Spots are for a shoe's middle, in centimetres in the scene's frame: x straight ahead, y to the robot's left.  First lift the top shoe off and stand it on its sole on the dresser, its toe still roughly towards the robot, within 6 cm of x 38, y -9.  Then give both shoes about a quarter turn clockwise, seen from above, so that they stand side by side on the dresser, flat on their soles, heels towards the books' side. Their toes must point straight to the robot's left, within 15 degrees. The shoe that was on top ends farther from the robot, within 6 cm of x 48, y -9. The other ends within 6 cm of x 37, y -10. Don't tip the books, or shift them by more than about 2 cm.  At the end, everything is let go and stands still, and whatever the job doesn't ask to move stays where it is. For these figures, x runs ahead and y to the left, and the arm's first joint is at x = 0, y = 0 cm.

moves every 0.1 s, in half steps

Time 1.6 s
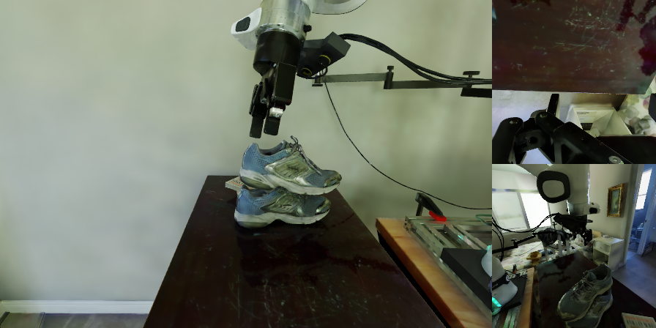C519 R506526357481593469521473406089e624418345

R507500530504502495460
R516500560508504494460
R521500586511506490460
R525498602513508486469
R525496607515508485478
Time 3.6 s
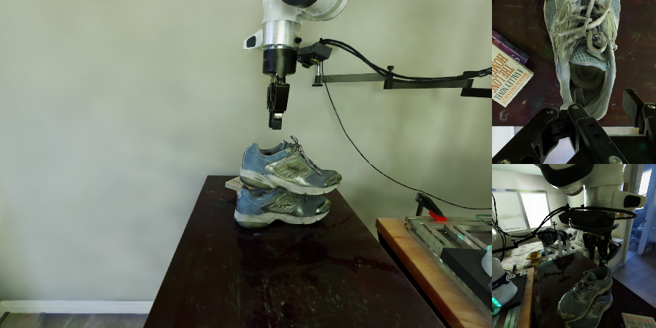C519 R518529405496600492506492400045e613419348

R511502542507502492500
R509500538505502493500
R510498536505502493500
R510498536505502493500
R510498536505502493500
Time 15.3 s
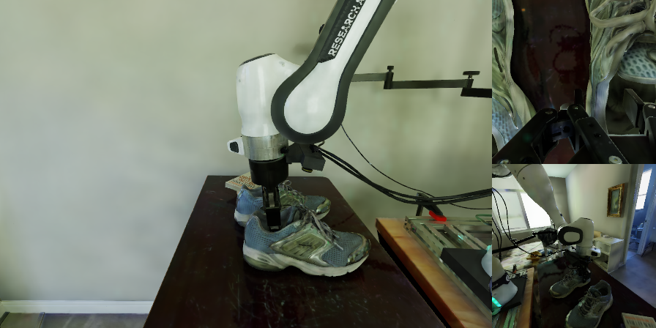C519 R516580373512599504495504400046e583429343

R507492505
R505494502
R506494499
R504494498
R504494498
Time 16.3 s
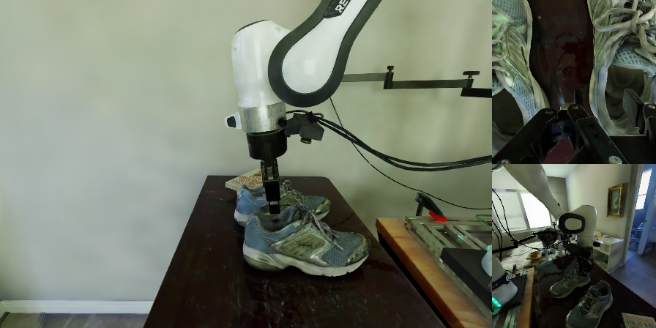C519 R515564376514599504495504400046e592424344

R487432570501486502500
R486468580500484500500
R488494563501486497500
R487508557501486497500
R484514551501486497500
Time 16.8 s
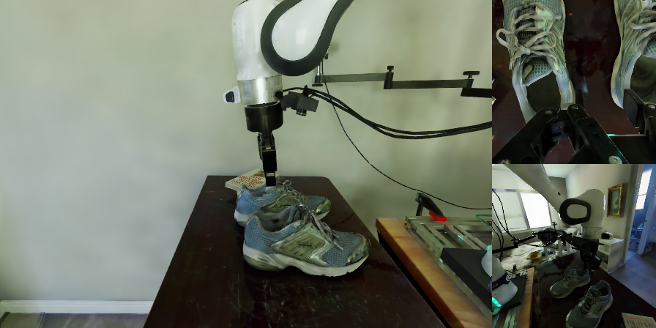C519 R514556386512599504500504400046e596423345

R483516550501486497500
R484516547501486497500
R486514541501488497500
R486514534499490498500
R487514532499490498500
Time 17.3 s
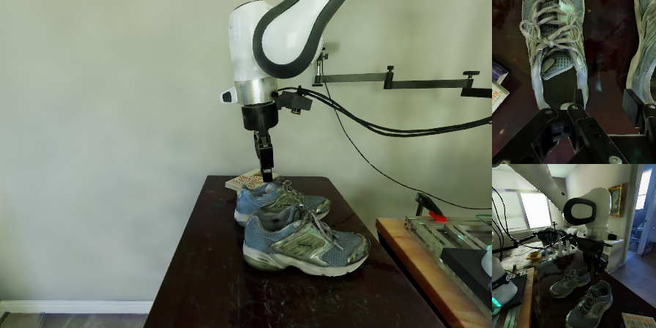C519 R512556393513599506504505400046e593424346

R486514530499490498500
R486514530499492498500
R486514525499492498500
R490514519497494499500
R491514514497494499500
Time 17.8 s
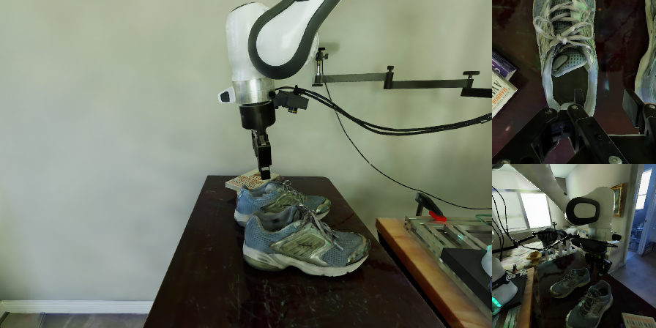C519 R511556396513599506506505400046e591425347

R491514509
R492514506
R492514506
R492514506
R492510502
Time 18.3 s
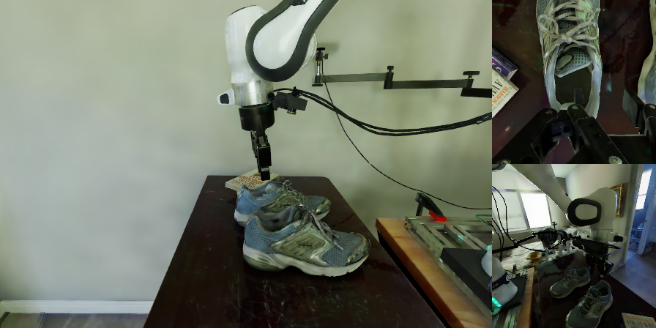C519 R511557397514599506508505400046e590426347

R493506499
R494502497
R495500496
hold
hold
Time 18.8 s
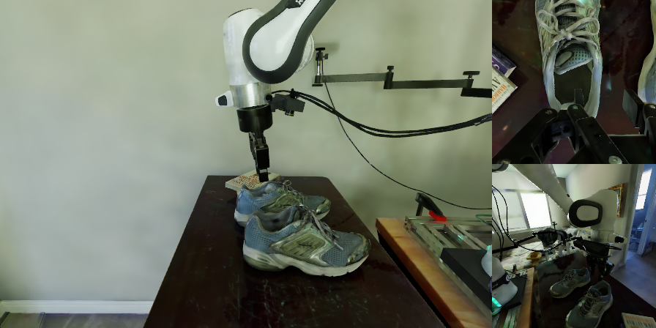C519 R510558397514599505509504400046e588427347

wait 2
R501528502
R501558502
R502582504
R504600503
R502606504
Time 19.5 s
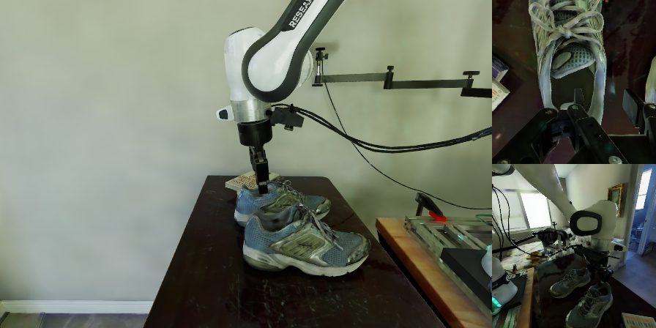C519 R510566397514599505508504400046e584429348

R499592503
R497576504
R496546505502500499460
R496522505501500502460
R492506506501500502460
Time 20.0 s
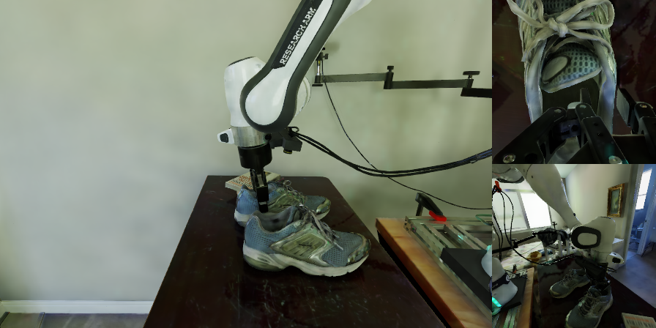C519 R511579397515599505508504400029e575434349

R494500506501498502467
R495500503501498502476
R496500502501498502485
R496502502501498502487
R496502502501498502487
R496502502501498502487
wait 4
R496482502
R496462502
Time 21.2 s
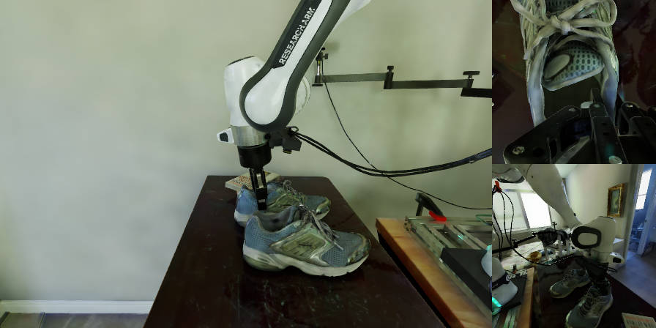C519 R510579398514599505508504400013e576434349

R496432502
R500404500
R508412498
R519430497
R524454499501502493490
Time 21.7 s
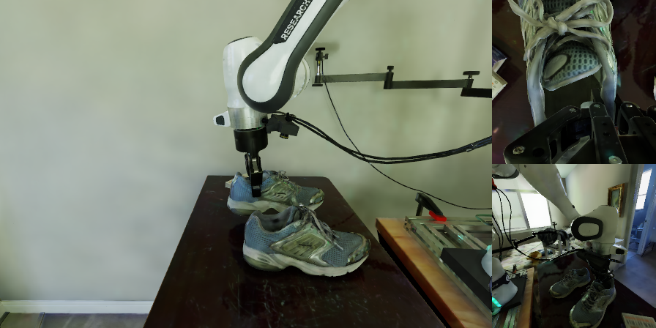C519 R507570398510599505509504400012e580431349

R529472498502500490490
R529480498502500490490
R526482498503500492490
R520482499502502495490
R514484497
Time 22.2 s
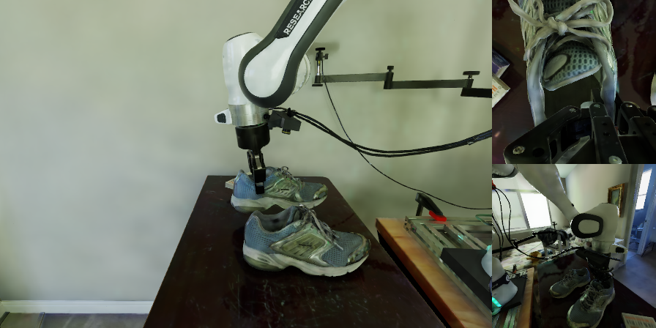C519 R509568398513599505510504401012e582430348

R509488495
R507494496
R503500496
hold
R498504501
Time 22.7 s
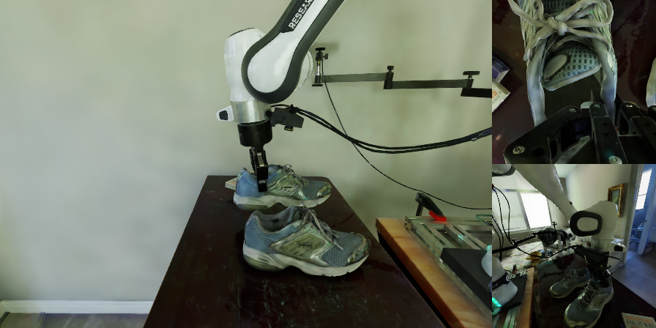C519 R510566397514599505508504400012e583429348

R496504502
R496502502
R496502502
R496502502
R496502502
R496502502
R496502502
R498480513502512499490
R498456522502526499490
R500452534500540500490
R504454538499548498490
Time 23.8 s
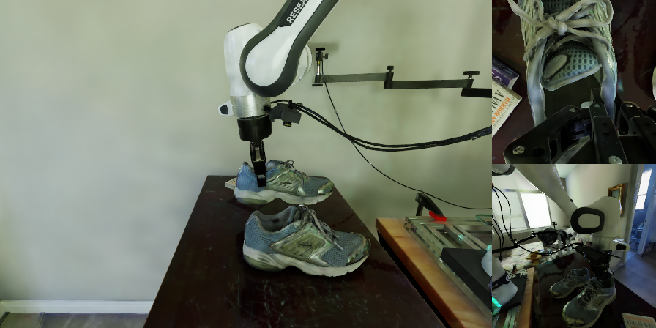C519 R510563401514599505495505400012e584429348

R509466538497552499490
R511480537497554499490
R512490535496556500490
R512496535493558499490
R511498537493558499490
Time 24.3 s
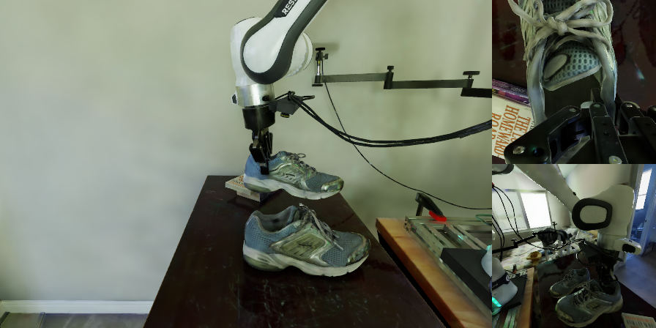C519 R514559409515599501463507408012e585428350

R513502541495558498490
R513504543495558498490
R515508542495558498490
R517508541495558498490
R520506542495558498490
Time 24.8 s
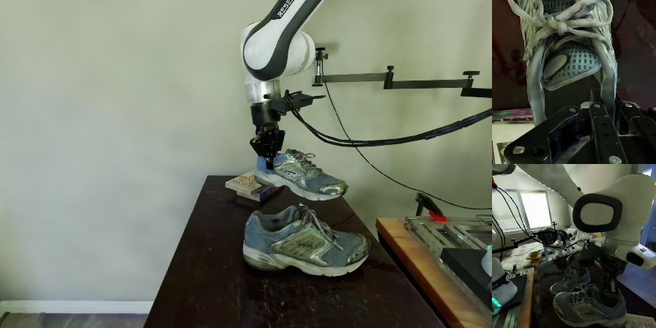C519 R519559417514599496432507427012e585429352

R521506541495558498490
R523504540494558501490
R527504538494556501490
R529504537494556501490
R532504535494558501490
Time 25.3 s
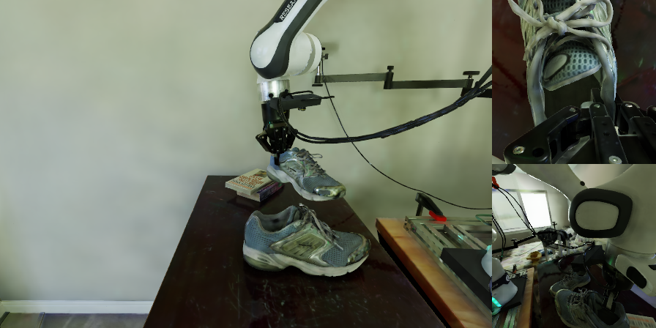C519 R526559426511599492411506455012e585429355

R535506531494558501490
R538510530494558501490
R543516525494558501490
R546528523494558501490
R545540521494558501490
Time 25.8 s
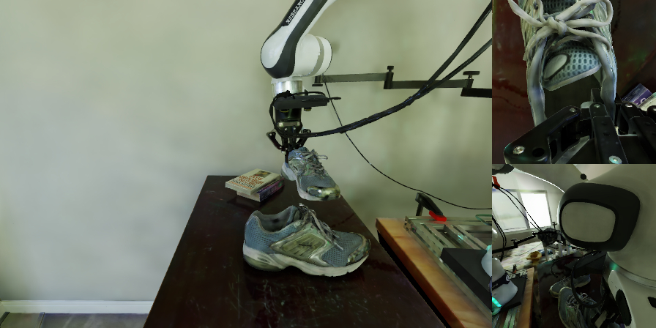C519 R534560432508599487401506489012e586430357

R537558519496548502490
R526570516498538501490
R515572512499528503490
R508566511499522503490
R500550509499516503490
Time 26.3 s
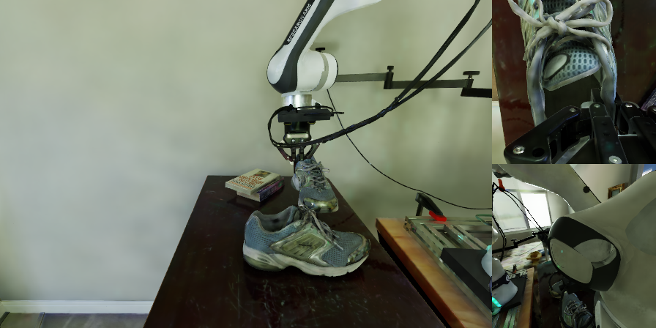C519 R541570434506599485401507509012e582433359

R495542507500510504490
R491536505500508504490
R488534504500506504490
R490534503498504505490
R490534503498504505490
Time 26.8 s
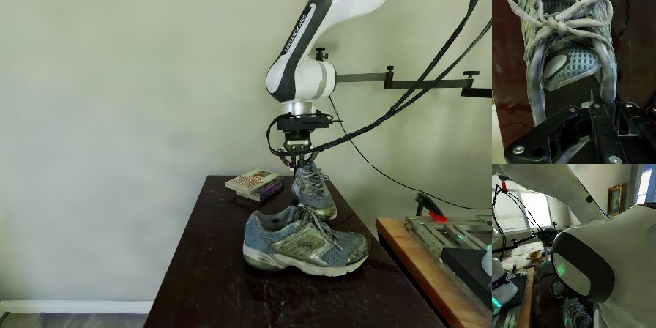C519 R541574434506599485401508512012e579435361

R491534505498504505490
R490532507
R490528507
R490522507
R488516507499500507490
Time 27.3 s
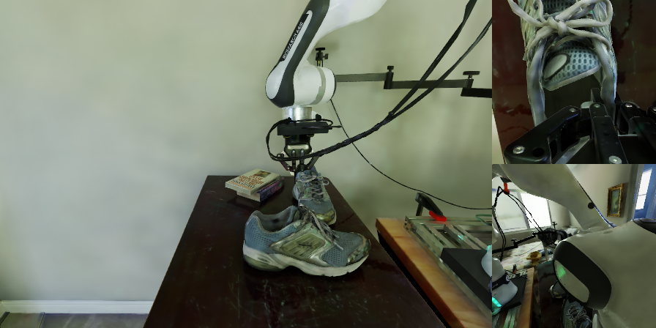C519 R542578434506599485401508514012e577436361

R488512507499498507490
R488512507499498507490
R488512507498498505490
R492510506
R495508507
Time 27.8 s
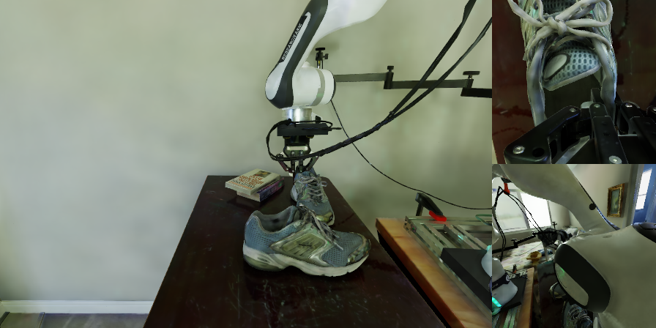C519 R541579434504599484401506513012e577437362

R496504505
R496502502
hold
hold
hold
R498500501500502500534
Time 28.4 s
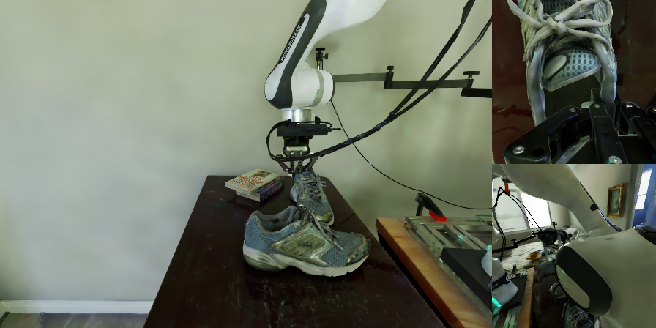C519 R540579435504599484401506512012e577437363

R498500501500502500534
R498500501500502500532
R504502498500500500524
R506504494499500498515
R506502494499500498506
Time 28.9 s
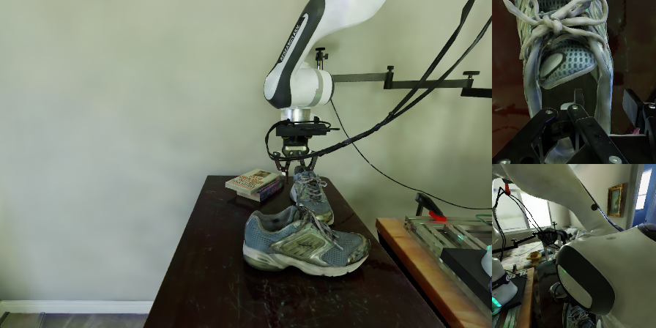C519 R539579436503599485401505513046e577437362

R504502495
R504500495
R504498495
R503498496
R503498496
R503498496
R503498496
R503456496
R503412496
R496382480500488500500
R488366461499476503500
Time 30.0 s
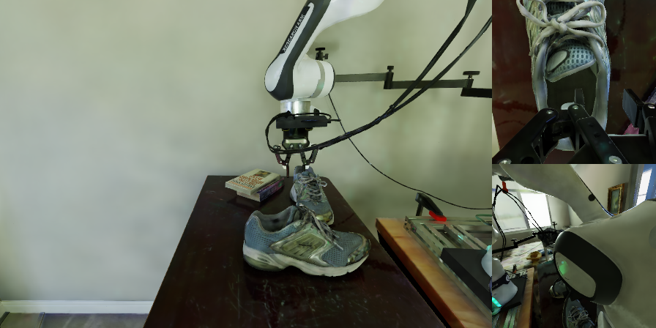C519 R539571436505599485401506510045e580434360

R482390440497462504500
R485422424496454502500
R488454418498448501500
R489474420498444501500
R487486421498442501500
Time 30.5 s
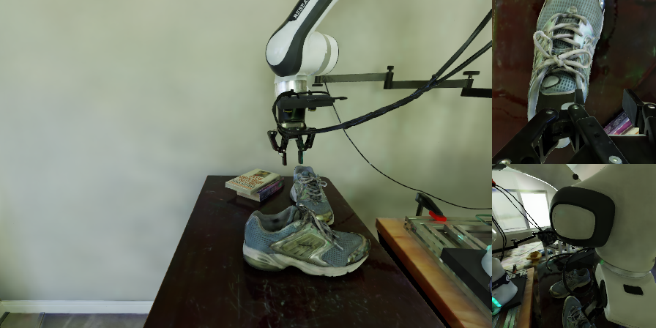C519 R534559424508599486402505482045e590427355

R487490423498442501500
R484490427499442503500
R483490430499442503500
R481490431500440504500
R481490433500440504500
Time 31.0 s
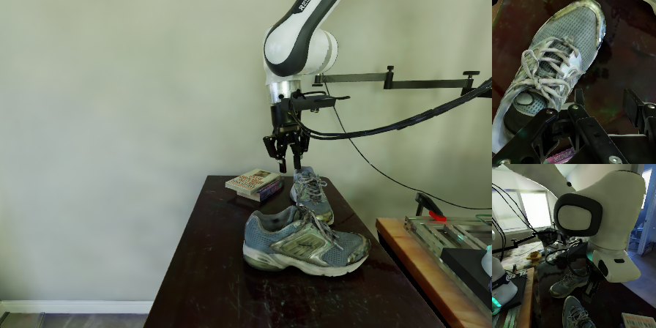C519 R530559410513598487414505450045e593425351

R479492434503440505500
R479492434503440505500
R477492435503440505500
R477492435501440506500
R476492438501442506500
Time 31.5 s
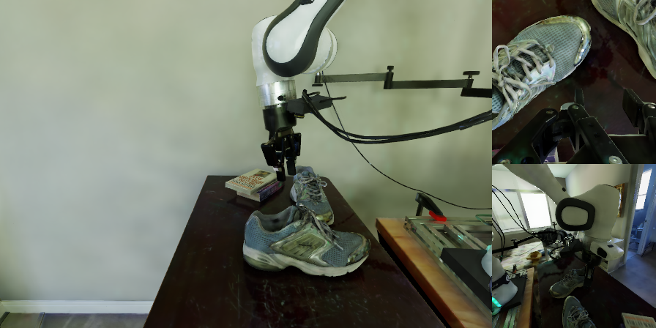C519 R525559396516598491436503423045e595424348

R476494438501442506500
R476494438501442506500
R476494438501440506500
R485494458501456506500
R485494463503460505500
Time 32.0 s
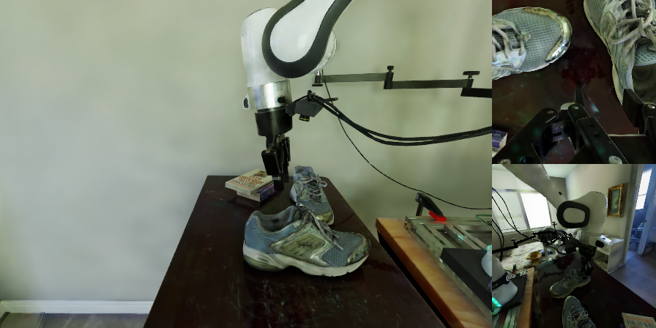C519 R521559385517599495463502407045e596423346

R488492468503462505500
R487492466503462505500
R489492474501470506500
R491494478501474506500
R492494484501476506500
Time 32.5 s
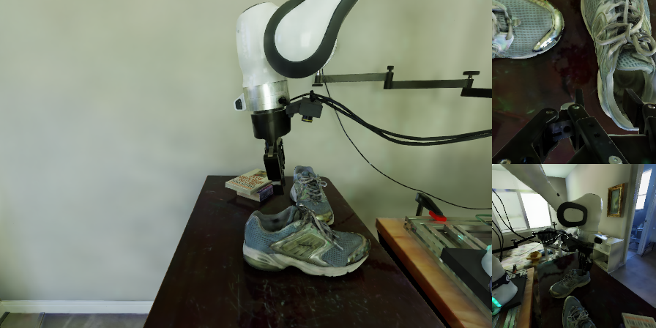C519 R519559379516599497479501402045e597423345

R493494486503476505500
R492494484503478505500
R492494484503478505500
R491494482502478504500
R493494486502480504500
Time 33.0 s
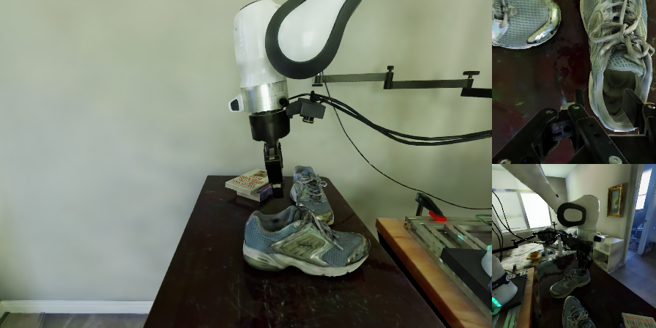C519 R517559375516599499489501401045e597422344

R494494492502484504500
R496494497502488504500
R498494501503490505500
R499494503503492505500
R499494503503492505500
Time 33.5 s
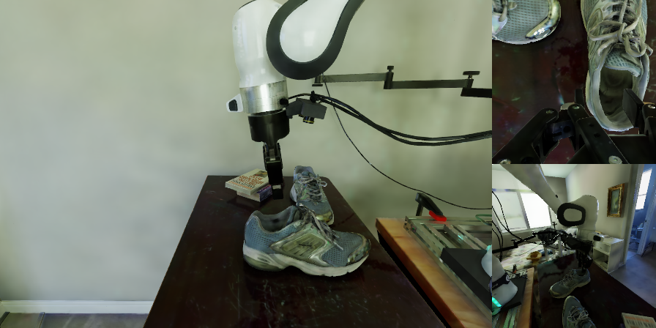C519 R517559375515599500493501400045e597422344

R500494500502494504500
R500496500
hold
hold
hold
